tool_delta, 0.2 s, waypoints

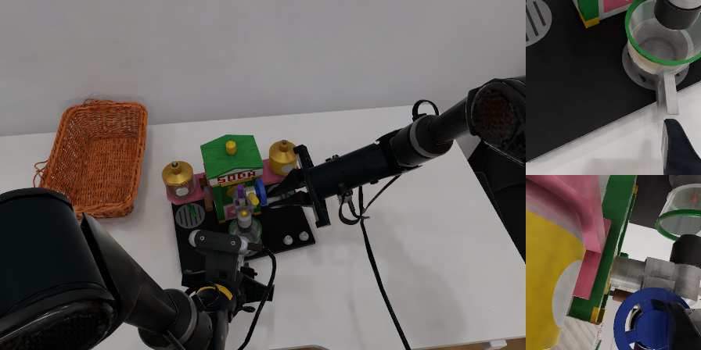R 23 556 367, -86 51 -5, 25 33 -91, 11. L -46 624 266, 12 71 69, 98 0 -17, 21. Camera 695, 0 80 60, 100 0 0

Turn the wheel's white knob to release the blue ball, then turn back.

R489500493500499498494 L500500500500500500501
